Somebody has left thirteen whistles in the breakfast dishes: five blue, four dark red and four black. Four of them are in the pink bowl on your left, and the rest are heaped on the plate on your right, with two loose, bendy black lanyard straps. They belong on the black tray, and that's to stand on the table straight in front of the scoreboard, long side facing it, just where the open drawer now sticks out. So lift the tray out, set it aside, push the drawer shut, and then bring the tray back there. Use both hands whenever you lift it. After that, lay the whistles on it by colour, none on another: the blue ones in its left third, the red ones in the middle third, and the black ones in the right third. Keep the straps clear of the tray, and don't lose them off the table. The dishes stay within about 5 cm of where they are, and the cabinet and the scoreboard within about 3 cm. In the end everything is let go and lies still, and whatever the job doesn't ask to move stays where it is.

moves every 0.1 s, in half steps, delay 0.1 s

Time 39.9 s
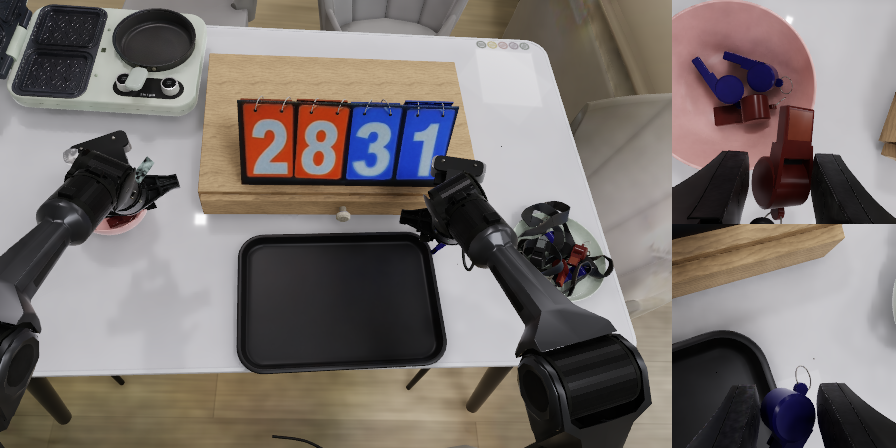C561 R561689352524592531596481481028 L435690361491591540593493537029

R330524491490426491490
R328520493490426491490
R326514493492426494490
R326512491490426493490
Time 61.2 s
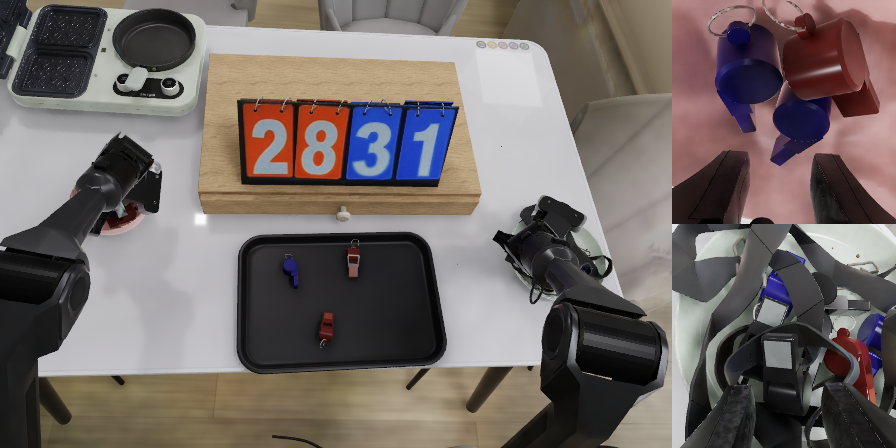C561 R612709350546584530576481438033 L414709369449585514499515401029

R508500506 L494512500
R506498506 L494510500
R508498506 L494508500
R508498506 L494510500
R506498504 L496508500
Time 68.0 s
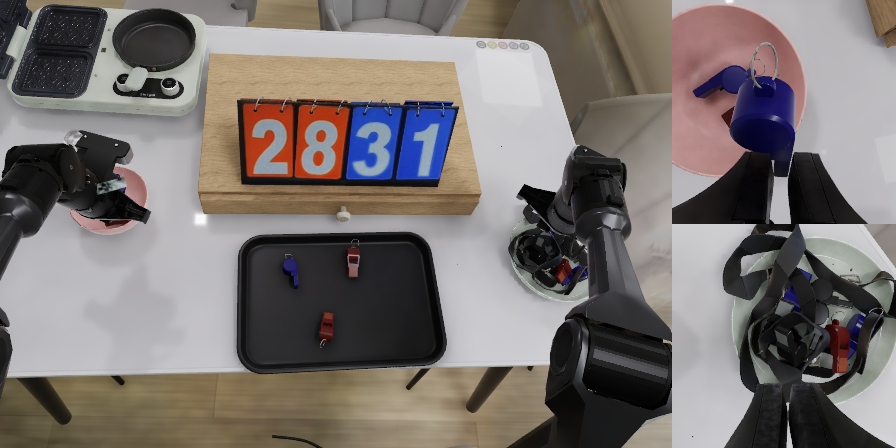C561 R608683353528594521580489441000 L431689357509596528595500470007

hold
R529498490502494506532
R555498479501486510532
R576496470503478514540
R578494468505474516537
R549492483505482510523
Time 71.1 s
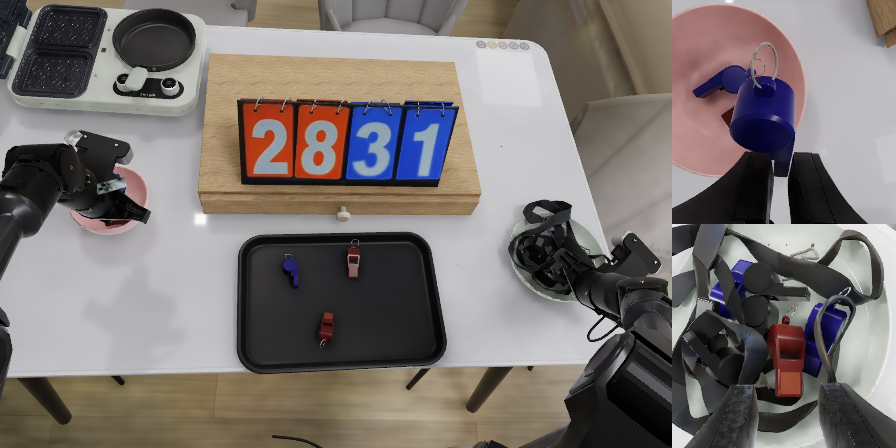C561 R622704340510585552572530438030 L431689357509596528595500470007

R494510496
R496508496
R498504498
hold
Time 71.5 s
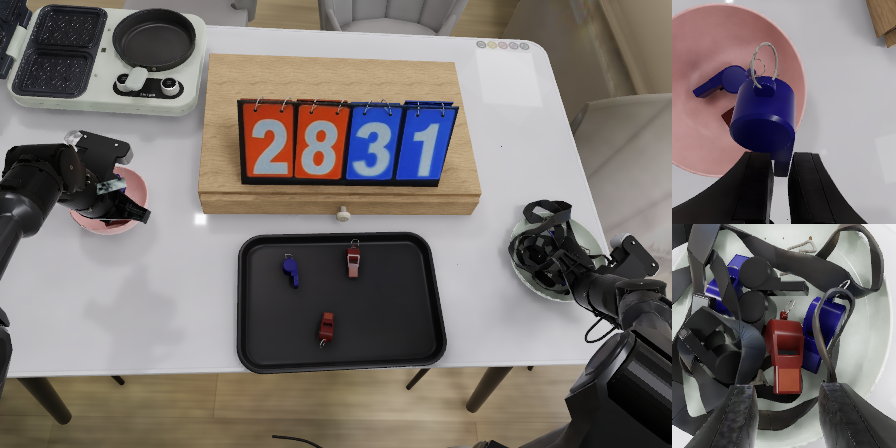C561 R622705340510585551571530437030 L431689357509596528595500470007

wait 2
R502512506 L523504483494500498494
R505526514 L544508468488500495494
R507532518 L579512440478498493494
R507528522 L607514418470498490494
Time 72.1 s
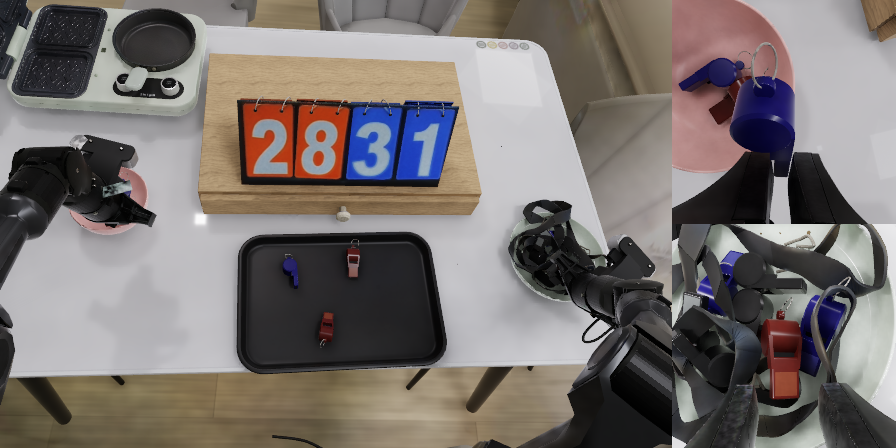C561 R622708341509586551571530436030 L434691354510596524596498471007

R507514518 L625512403467498488494
R505502512 L632512395463498488494
R502502506 L634514391461496488494
R500500504 L634514387459496488494
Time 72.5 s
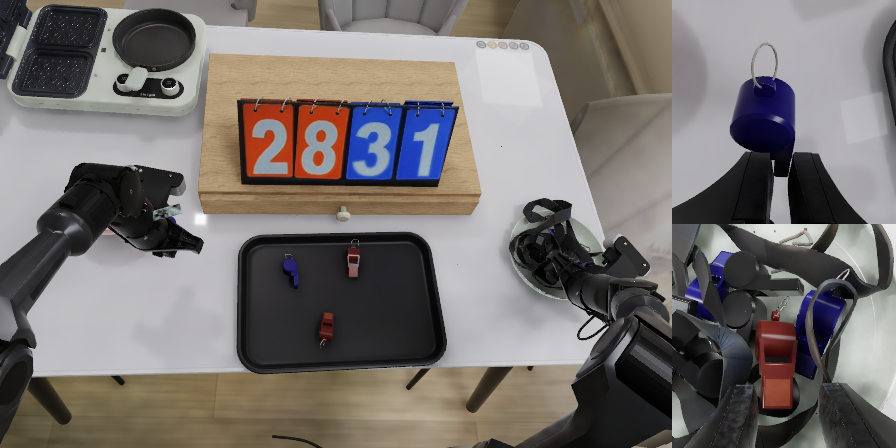C561 R623711343510585551571530436030 L454693340515598508596488473007

R500500504500498500470 L634516385459496488494
R500500504500498500470 L633518383457496490494
R500498504500498500484 L624524387455496490494
R500498504500498500484 L616526392455496490494
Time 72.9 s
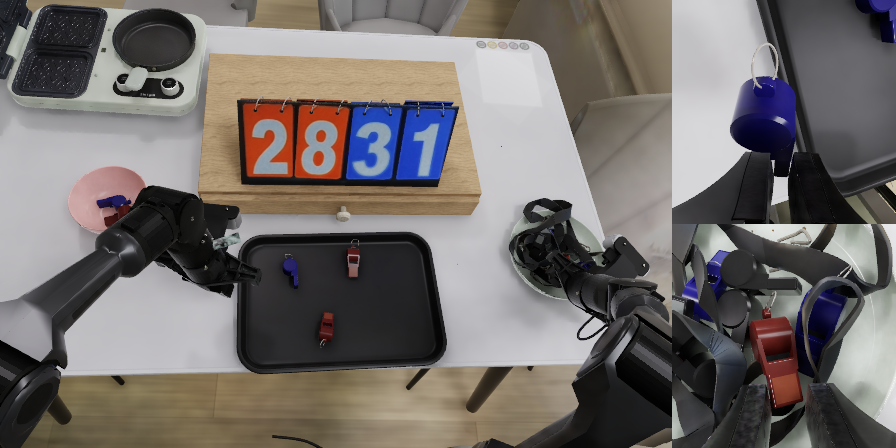C561 R623711343510585551571530436017 L477696325522597492595476479007

R498492498500498500484 L589538417464498494494
R496484492 L561550439474498497494
R493468484 L532560462482500501494
R489452475 L513564475488500501494
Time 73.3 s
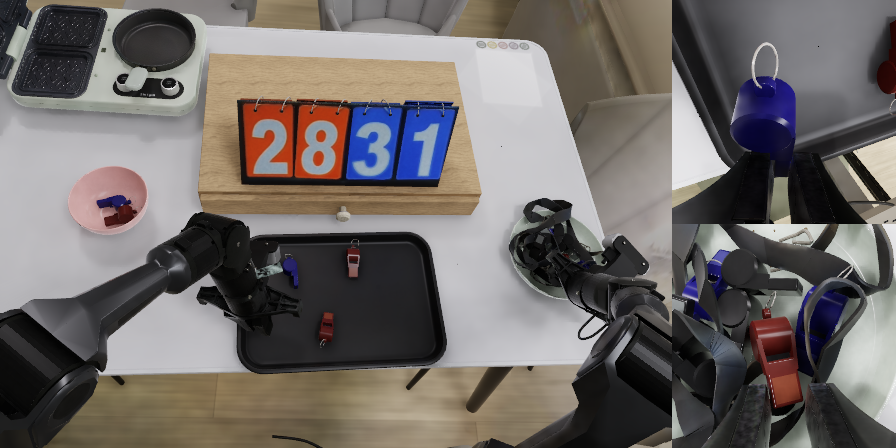C561 R623711343510586551572529437017 L491703314526594478594471485007

R488430465 L503556478490500501494
R486416457 L501544478490502501494
R473420484486506495490 L501524478490504501514
R476442501484508491490 L501510478490504499512
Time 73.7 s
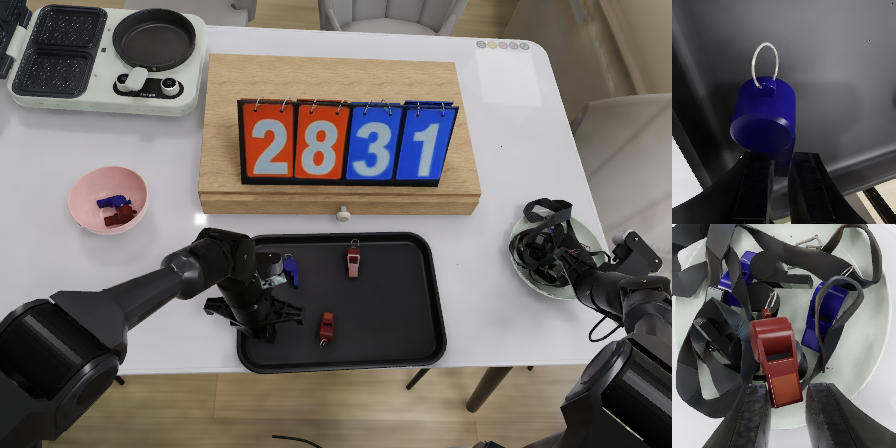C561 R620700339509586551572530438017 L492712314526594477595471487008

R470438532475510481490 L501502478490504499508
R461434558467512472490 L501498478490504499500
R458428578464516466490 L499498478490504501500
R466442570468516466490 L495470480492504500500
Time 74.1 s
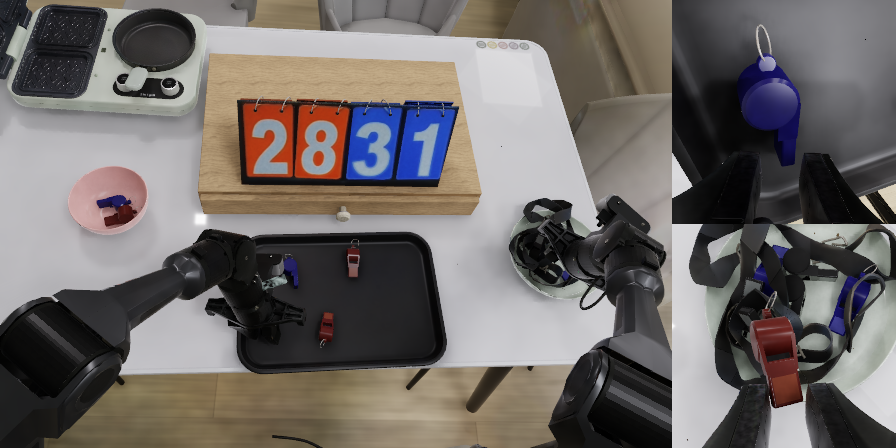C561 R612690345517592535573512433017 L492712314526594477595471487018

R475456559472514470490 L493442484494504498500
R492472532483508479490 L476418497498502498500
R507480512493506486490 L459406510502500500500
R518484501501504490490 L416428537512494507505
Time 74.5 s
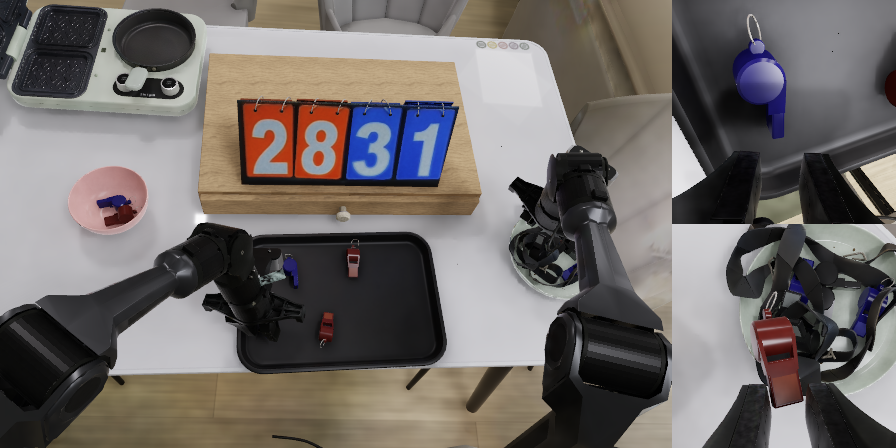C561 R605685355529594519570492429017 L491705314527594479594469485018

R520484499503502490490 L381452560519488513505
R520484499503500490490 L356470576525486517506
R520484499503500490490 L345482580527486518500
R516484501502500492490 L345484584529486518506
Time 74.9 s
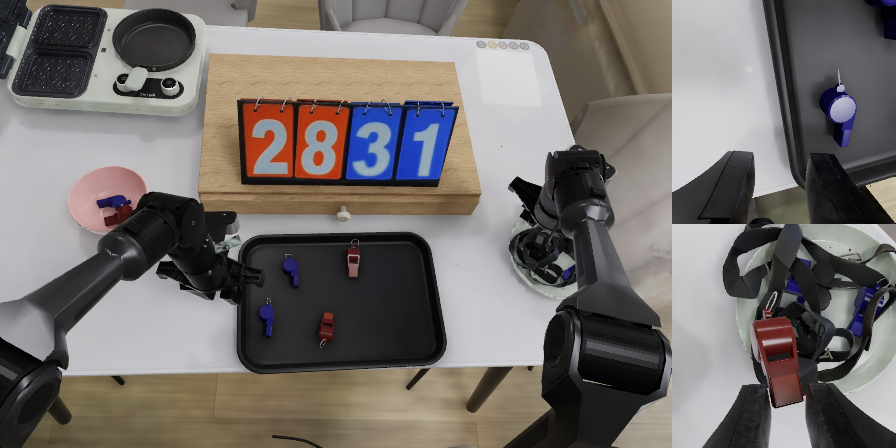C561 R606685355531594518570491429017 L473696326523597494597476490025

R512486501504500494490 L345482586531486518500
R508490500 L345480588531486518505
R504494500 L345480590531486520500
L349478590533486520505
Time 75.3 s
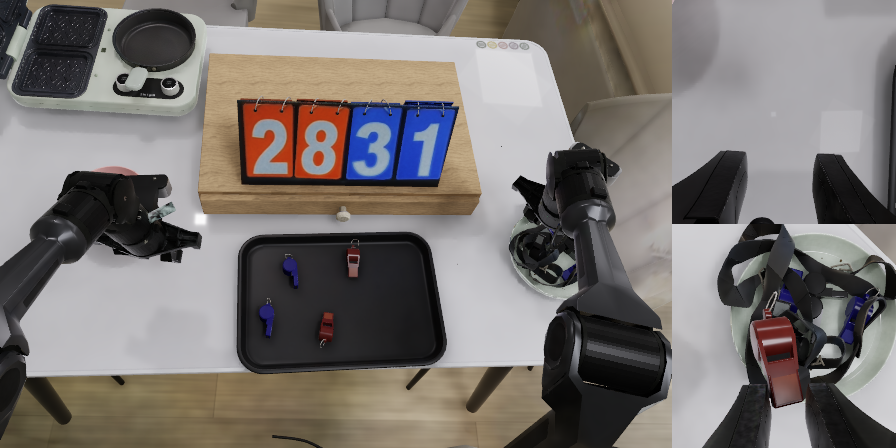C561 R607684355533593518570489429016 L447694342514598513599486497032

L355474594535486518500
L377478581529490516500
L398482569523492513500
L440486543515498511500
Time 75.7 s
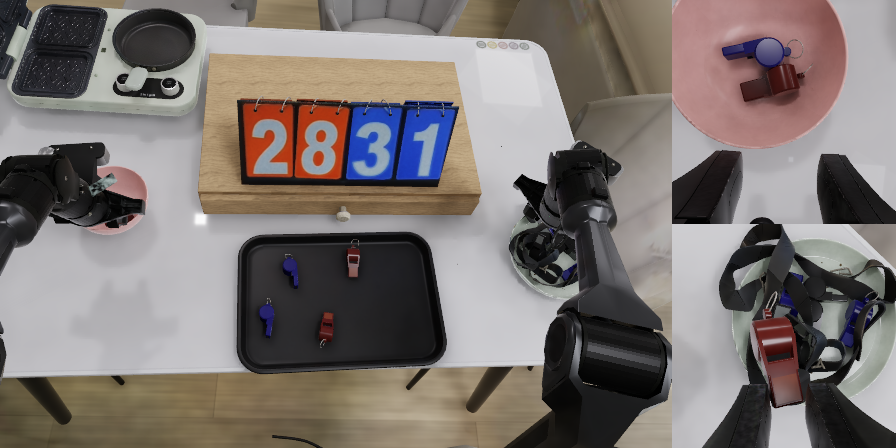C561 R607683355533592520570490429016 L425691355505595530600493505036

L471488524510502507500
L487490513506504504500
L493490512504504504500
L493490512504502504500
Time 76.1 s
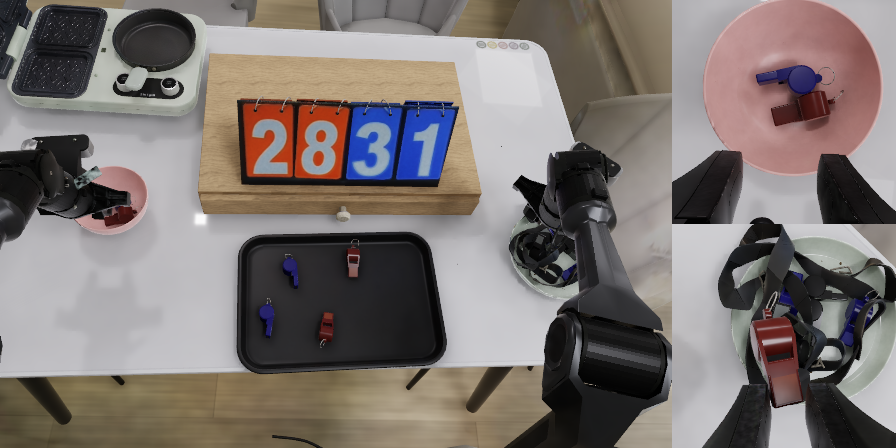C561 R607684355533592519570490429016 L420691358503594533600495505036

L493490512
L496492508
L498494504
hold
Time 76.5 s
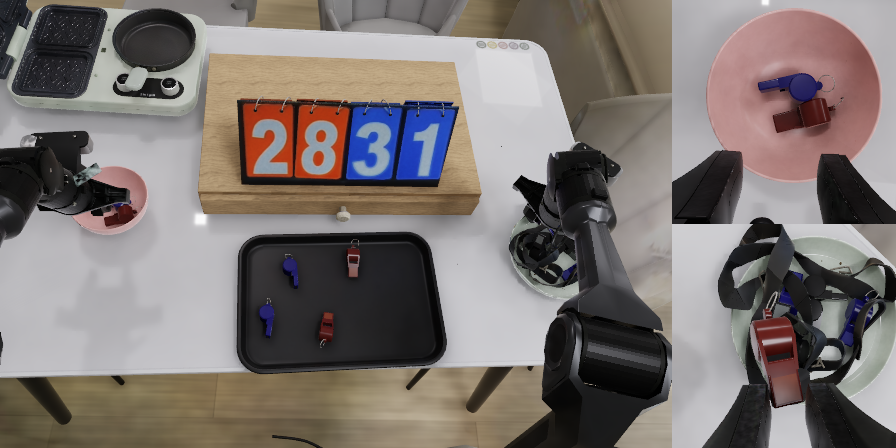C561 R607684355533592519570490429016 L419690359502594534600496505036

hold
hold
hold
R473502488496492502490 L500500504498510506486
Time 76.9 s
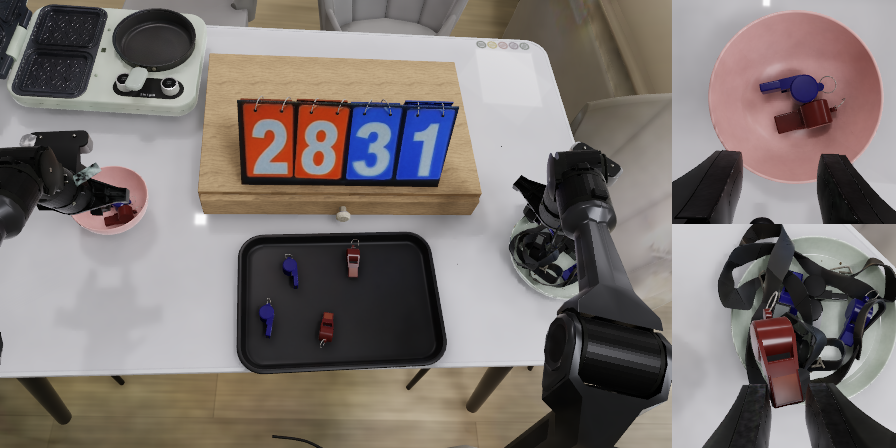C561 R607684355533592519570490429016 L419690359501594535600497505036

R443506479494484506490 L500502506495520512486
R398512462487470509490 L502506508487538521493
R360518452483458513490 L504510508480552529500
R337522443479452517490 L508512508476562535500
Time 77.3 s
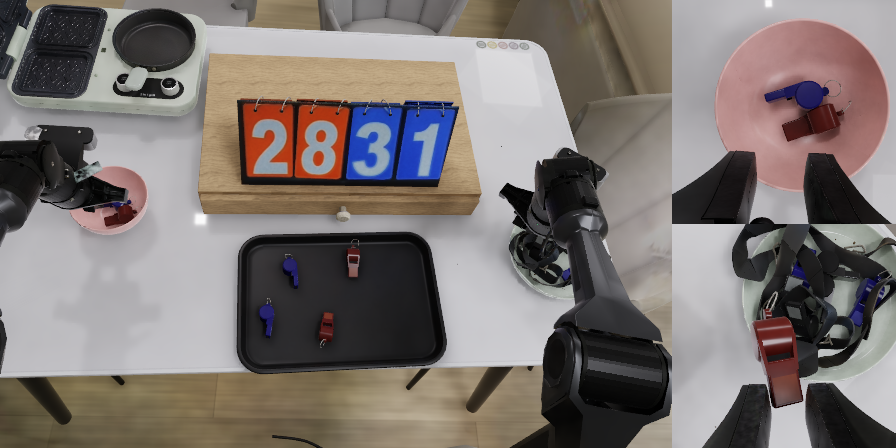C561 R598684351530593520576489436016 L418690362499595533600504492022

R329526435477450517490 L508512508476568537500
R328528431477448517490 L506510508474568537500
R326528428475448517490 L506508508474568539500
R326530426473448517490 L506508506474568539500
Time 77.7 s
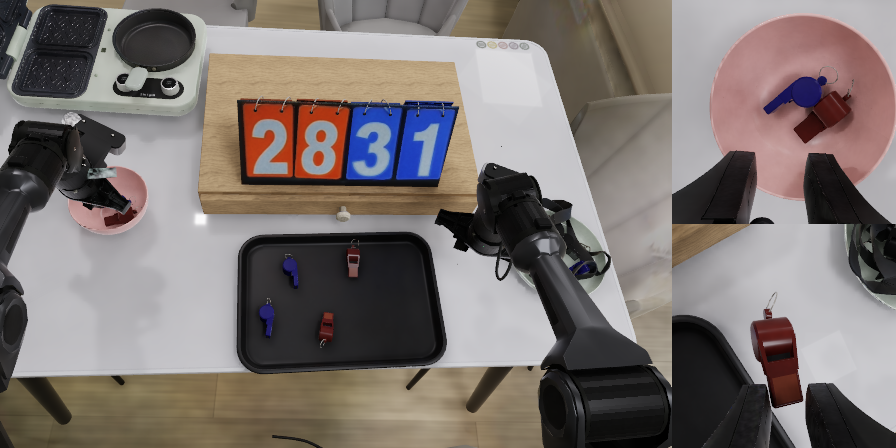C561 R571686342517597519592492461016 L420692365491597523587519455022

R326530424473448517490 L504508504474568541500
R334530423471450516490 L502508504474568541500
R340532423471450514490 L500508504474568541500
R373550435469462508490 L498508504474568541500
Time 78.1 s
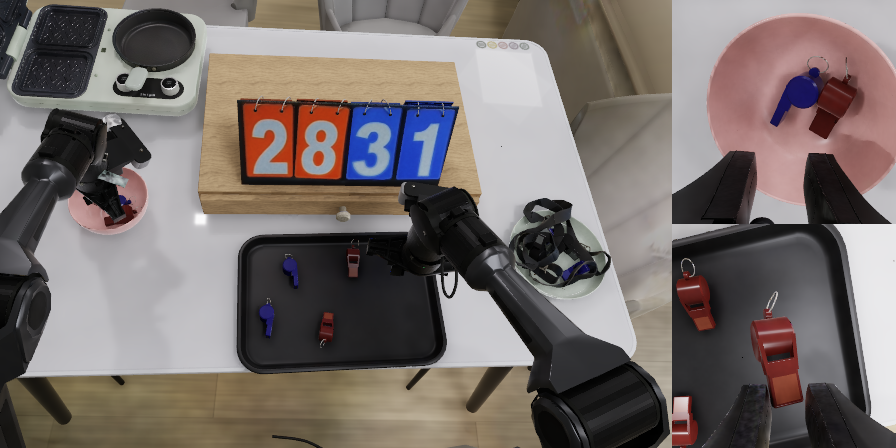C561 R544688333504599513599498489016 L421695367479596518558526423022

R401564451472472504490 L496508502474568541500
R442576467474484499490 L492516504478556537500
R467582480478492497490 L488522505480546531500
R481572483484496499490 L480538505487526519500
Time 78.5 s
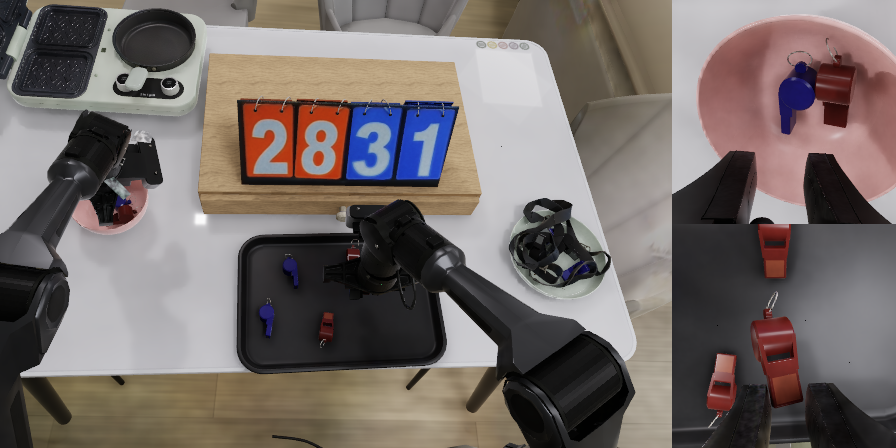C561 R530697327502600503600498504016 L421699369468593516521523405022

R487562481486498499490 L472550504491512512500
R489540477488498499514 L476534499494504508500
R491524477488498499509 L480514491494500506500
R491516477488500499505 L485498487496498506500
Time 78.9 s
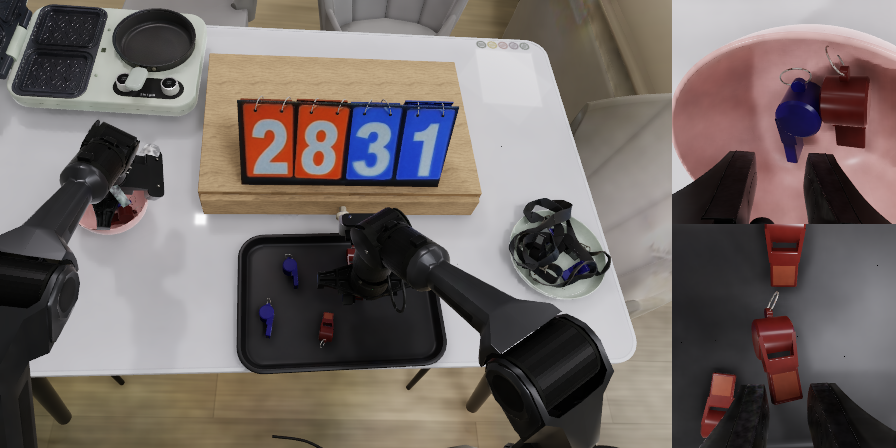C561 R529704328502600502600498505022 L419706371466593516510521403022

R493514478488500499500 L487492487498498506500
R493486478492500502500 L489492487498498506500
R493458478496500506500 L489492485496498506500
R509432486502502508500 L491492487
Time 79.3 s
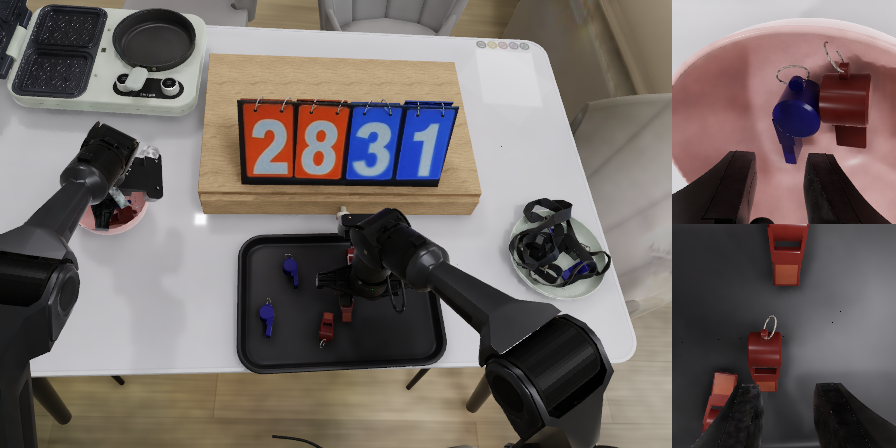C561 R529703327502600502600498505025 L419707371465592516510520403022

R522416493508504508500 L493490490
R572434508508512504507 L494492492
R615460522508520500507 L496496494
R649480530506524496510
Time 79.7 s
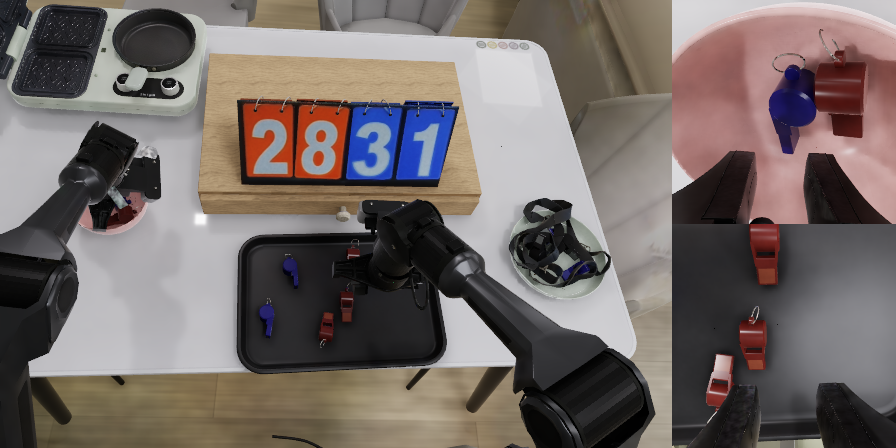C561 R536691329498600509600502500029 L418706370464592515510520402022

R663492529504526494507
R664492533506524494509
R664490535510524495506
R664490537510524495509
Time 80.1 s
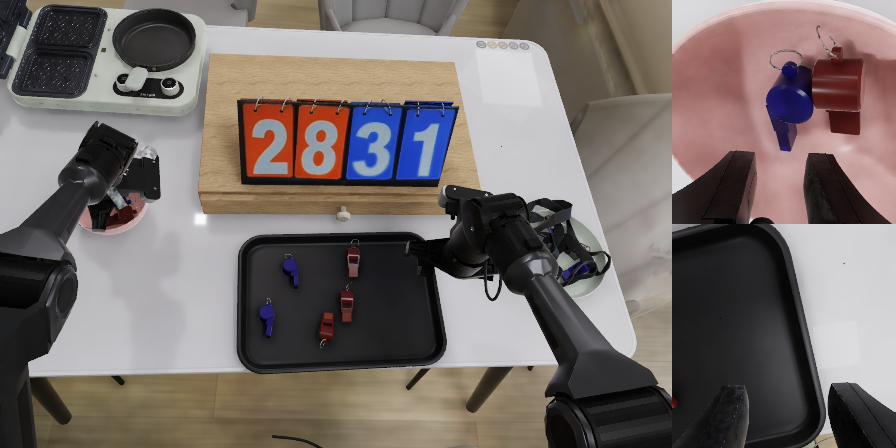C561 R564688334503599514598500483041 L418706370464592515510520402022

R662486541512524497507
R660484549514524497510
R659484553514526499507
R655486553514526499509
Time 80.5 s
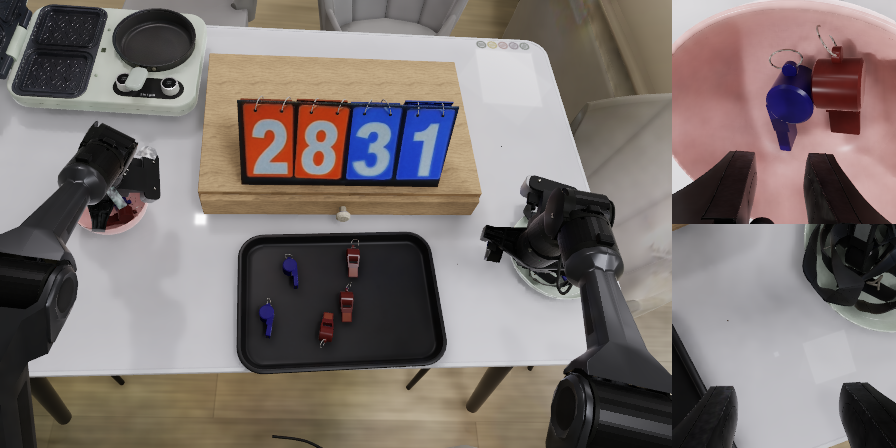C561 R593685339510598519594497467054 L418706370464592515510520402022

R653486552514524499506
R628488547514520499506
R604488540514516499500
R558490529510508501500
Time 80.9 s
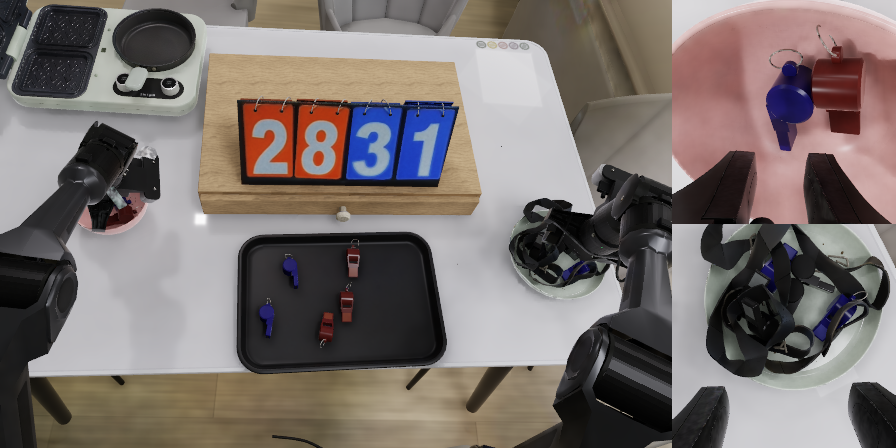C561 R617684345515596522588497453063 L418706370464592515510520402022

R525492521508502502500
R505492518508500502500
R499492516506500502500
R499492516506500502500
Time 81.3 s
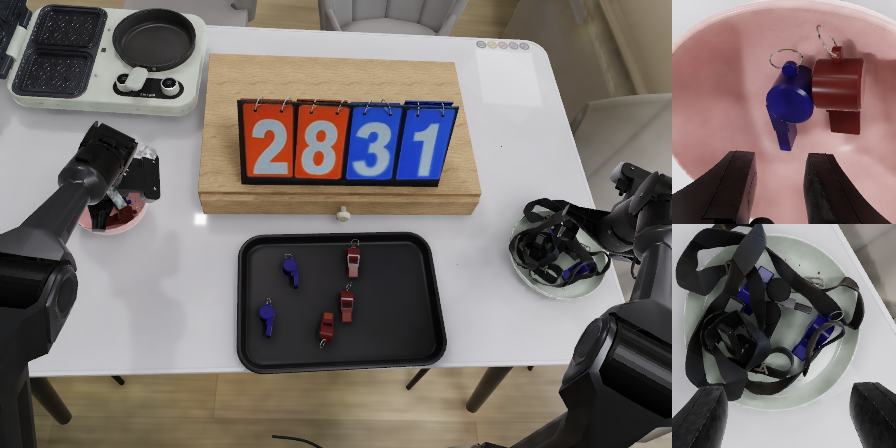C561 R622684347515596523587498451064 L418706370464592515510520402022

R499492514506500502500
R499494510
R500496506
R500498504
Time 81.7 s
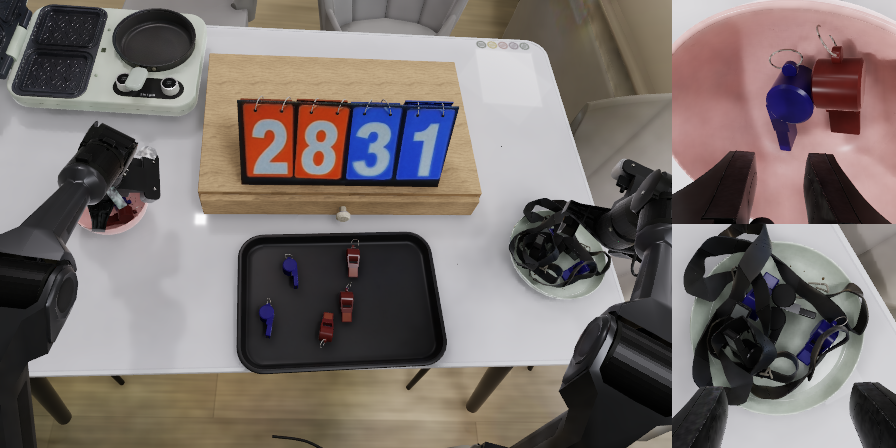C561 R622683348515596525587500451064 L418706370464592515510520402022

hold
hold
hold
R506504504498486498460
R510510507496472496460
